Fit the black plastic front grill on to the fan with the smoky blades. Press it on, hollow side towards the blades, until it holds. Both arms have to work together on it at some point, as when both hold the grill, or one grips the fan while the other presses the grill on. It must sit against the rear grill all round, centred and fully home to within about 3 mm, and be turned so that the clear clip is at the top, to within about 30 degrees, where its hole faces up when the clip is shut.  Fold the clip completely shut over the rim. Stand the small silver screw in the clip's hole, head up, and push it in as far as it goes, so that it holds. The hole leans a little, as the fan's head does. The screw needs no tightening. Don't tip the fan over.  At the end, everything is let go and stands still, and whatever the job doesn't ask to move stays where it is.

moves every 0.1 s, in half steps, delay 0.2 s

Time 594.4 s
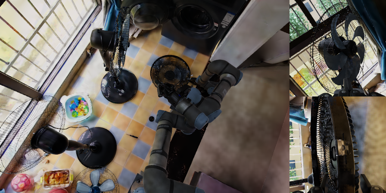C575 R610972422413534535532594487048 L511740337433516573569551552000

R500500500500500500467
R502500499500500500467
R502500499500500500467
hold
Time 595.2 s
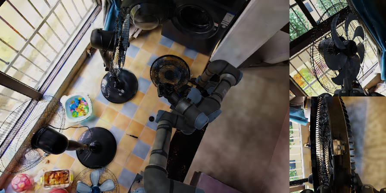C575 R610972421413534535532594487033 L511740337433516573569551552000

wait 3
R499488503
R499476503
R499464503
R500454500
R498450501
R500448500
R500448500
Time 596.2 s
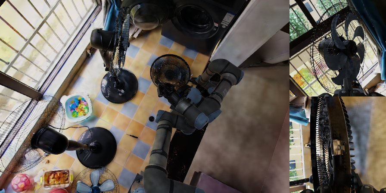C575 R610968421413534535532594487033 L511740337433516573569551552000

R500448500
R500458500
R498470501
R498482501
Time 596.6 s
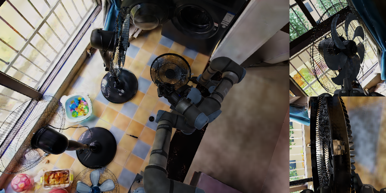C575 R610962421413534535532594487033 L511740337433516573569551552000

R498490501
R500496500
R500498500
R500498500
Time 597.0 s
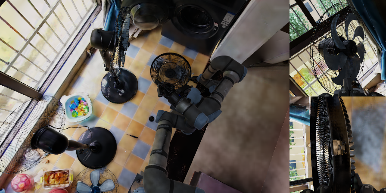C575 R610960421413534535532594487033 L511740337433516573569551552000

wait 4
R500496504
R503484516497496499490
R505464535494492496490
R509438556490486494490
R507410576487480491490
R504380598483474488490
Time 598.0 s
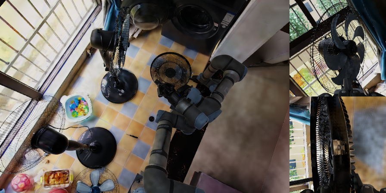C575 R610957423413535534532594486033 L511740337433516573569551552000

R497348614480470485490
R485316627478466482490
R467286633475464476490
R469328603480472481490
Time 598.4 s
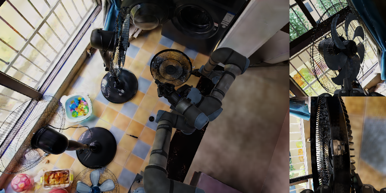C575 R611944434412541523538591484033 L511740337433516573569551552000

R454308599478470477490
R438284593479468474490
R417248592477464469490
R429292569481472474490
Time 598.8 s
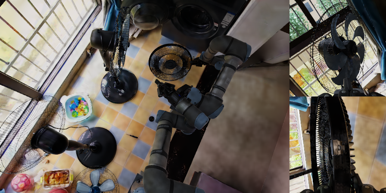C575 R608921448414550507548586481033 L511740337433516573569551552000

R412270557481470469490
R397252540484470466490
R414302525486476471490
R400276509486474467490
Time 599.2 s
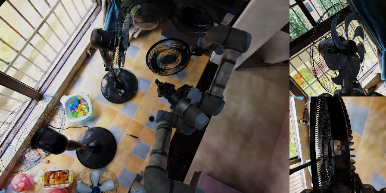C575 R598894458420559491560578482033 L511740337433516573569551552000

R388258489489472463490
R411306485490478469490
R400286466493476466490
R396276443495476461490
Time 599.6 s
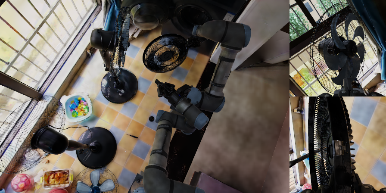C575 R586867460431569479572568485032 L511740337433516573569551552000

R418322448496482469490
R412308426499480465490
R416304407500480462490
R416296383503480459490
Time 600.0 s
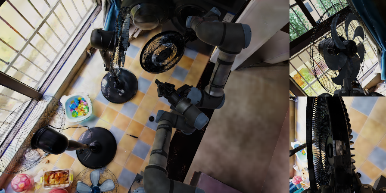C575 R575842455444577471582556491031 L511740337433516573569551552000

R436340402503484468471
R444346391504486467472
R454358384507486468474
R463360374509486467474
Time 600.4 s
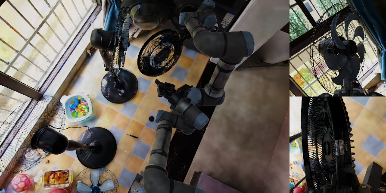C575 R565819444458585467590543498027 L511740337433516573569551552000

R471368368511486466474
R481384372512488470490
R491402383511490473490
R497422400511492477490
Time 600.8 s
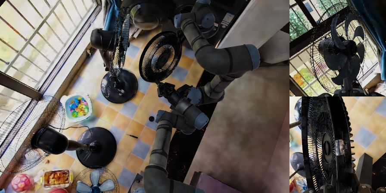C575 R560802430472590468595531504026 L511740337433516573569551552000

R502442420509494482490
R504460443507496488490
R503476463505498491490
R502488481502498495490
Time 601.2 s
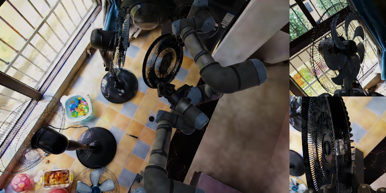C575 R559792417482594471597521509026 L511740337433516573569551552000

R502494490
R503498496
hold
hold
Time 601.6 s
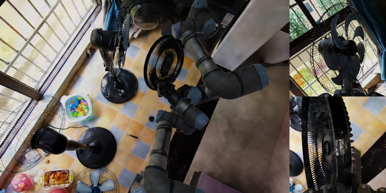C575 R559789414485595472598519510026 L511740337433516573569551552000

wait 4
R495498503
R486488502503502496490
R470476503503502492490
R453458502504502485490
R434438500506504480490
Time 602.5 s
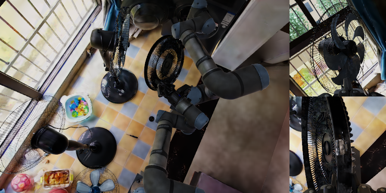C575 R559789414486595472598518510026 L511740337433516573569551552000

R417420497510506475490
R401404491513506472490
R386388483519508469490
R377374474523510469490
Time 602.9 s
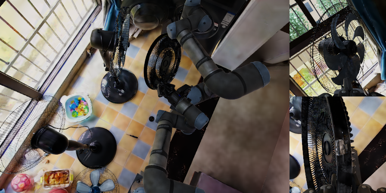C575 R552783414493596475599510509026 L511740337433516573569551552000

R372362463528510471490
R371354451534512473490
R373348441538514478490
R379344431541514483490
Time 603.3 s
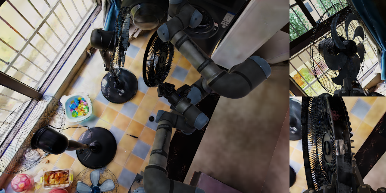C575 R538769411505598483600496506026 L511740337433516573569551552000

R386344423543514488490
R398346420542514496490
R411350418542514500490
R424358419540514505490
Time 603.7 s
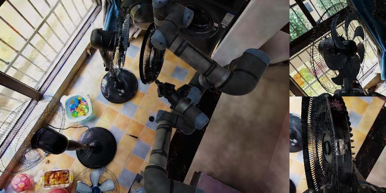C575 R523751404513599498599487499026 L511740337433516573569551552000

R437370423536512510490
R450384431532510511490
R461402441527510514490
R472420454521508512490
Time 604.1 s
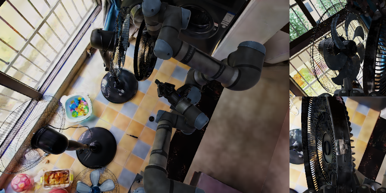C575 R513734394513598514599489491026 L511740337433516573569551552000

R480442467516506510490
R488462479510504506490
R494478487506502504490
R497488493
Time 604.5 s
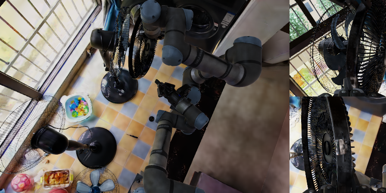C575 R509724388509597523599494487026 L511740337433516573569551552000

R498494496
R499496498
hold
hold
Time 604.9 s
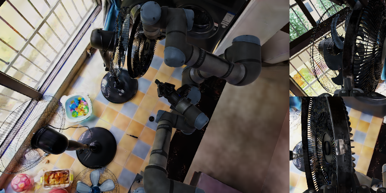C575 R508722387508597525599496486026 L511740337433516573569551552000

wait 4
R489498501497500499490
R478494499496500497490
R467492500496502495490
R462490498495502494490
R460490499494502492490
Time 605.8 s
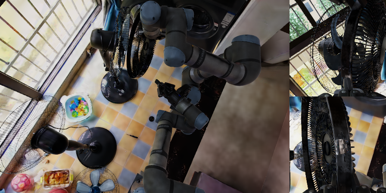C575 R507721387508597525599496486026 L511740337433516573569551552000

R462490498494502492490
R466492498497502493490
R469492499497502493490
R471492498497502495490
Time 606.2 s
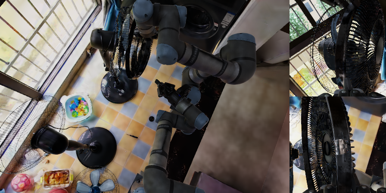C575 R502720387511597522599492486026 L511740337433516573569551552000

R472494498497502495490
R475494499496502495490
R477494498496502495490
R479496499
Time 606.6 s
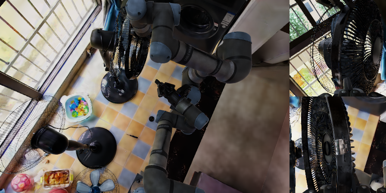C575 R499719387513597521598490485026 L511740337433516573569551552000

R482496500
R484496499498502496490
R485498501
R487498500
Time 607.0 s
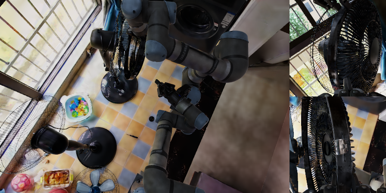C575 R496718386515597520598488485026 L511740337433516573569551552000

R487498500498500496490
R488498499
R488498499
R490498498
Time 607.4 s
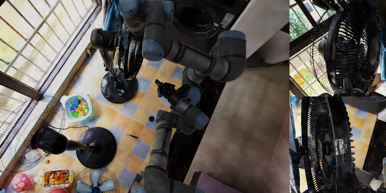C575 R495718386516597519598487484026 L511740337433516573569551552000

R491500500
R491500500497502499490
R491500500
R491500500496502497490
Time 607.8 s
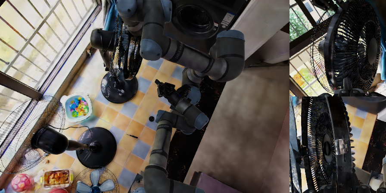C575 R494717386516597519598486484026 L511740337433516573569551552000

R493498499
R493498499
R493498499
R493500499
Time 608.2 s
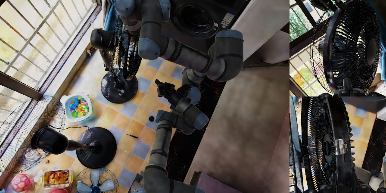C575 R493717386517597518598486484026 L511740337433516573569551552000

R493500499
R496500500
hold
hold
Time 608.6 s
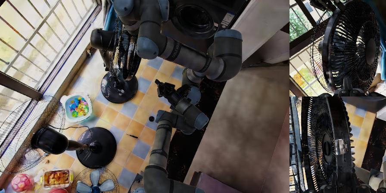C575 R492717386518597518598485484026 L511740337433516573569551552000

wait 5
L502502514503502496500
L510502553511510490500
L516500610523520483500
L522494669537532476500
L526486714551542472500
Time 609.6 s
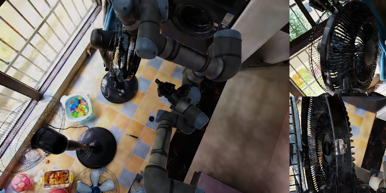C575 R492717386518597517598485484026 L511741339434516574570550551000

L526478738561550474500
L521470738565554478500
L517468715566552484500
L510470676557548491500
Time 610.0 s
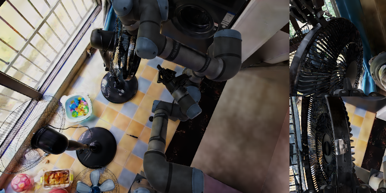C575 R492717386518597517598485484026 L515739362448508585582532547000

L504476626547536496500
L502484579530524499500
L499492545518514500500
L499496522509508500500
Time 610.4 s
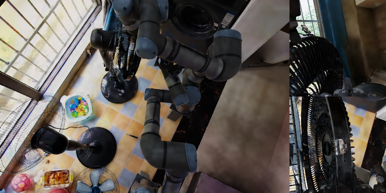C575 R492717386518597517598485484026 L517736385466489593592518535000

L499498512
L498500505
hold
hold
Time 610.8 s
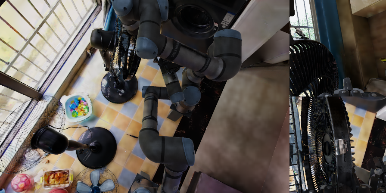C575 R492717386518597517598485484026 L517735388470483594593516532000

hold
hold
hold
hold
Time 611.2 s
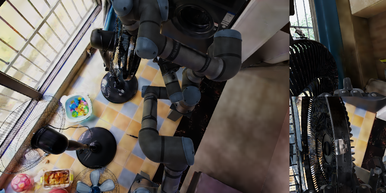C575 R492717386518597517598485484026 L516735389471483594594516532000

L498502505502498499500
L490508520506494499500
L478520542512490501500
L464538564519484502500
L451560579525480501500
L438584584531474501500
L429608580533472500500
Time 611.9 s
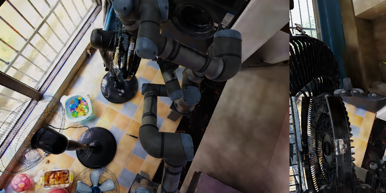C575 R492717386518597517598485484026 L514737393467479592592514536000

L425626566535470499500
L425638547535470499500
L430640529532472498500
L440628513528476498500
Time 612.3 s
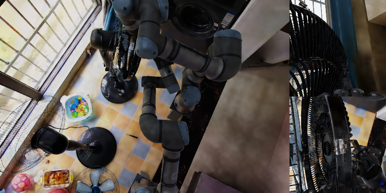C575 R492717386518597517598485484026 L506749403458467584588509547000

L453602502521482497500
L469570499513488498500
L481542498508492498500
L490522498
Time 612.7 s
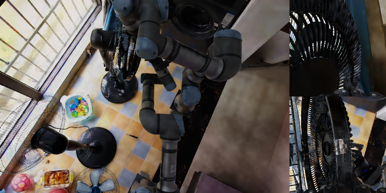C575 R492717386518597517598485484026 L499764406449458575582502557000

L496510500
L497504499
L500502500
hold
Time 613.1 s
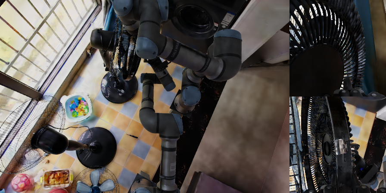C575 R492717386518597517598485484026 L497767406447456573581500559000

hold
hold
hold
R487498502 L491496500
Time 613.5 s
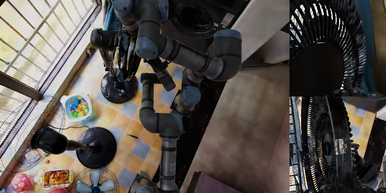C575 R492717386518597517598485484026 L497767406447456572581500559000

R478494504 L480494500
R469492506 L470490501
R466488507 L463486502
R468488506502500499490 L463484502
R471490505 L465486501
R476490505 L468486502
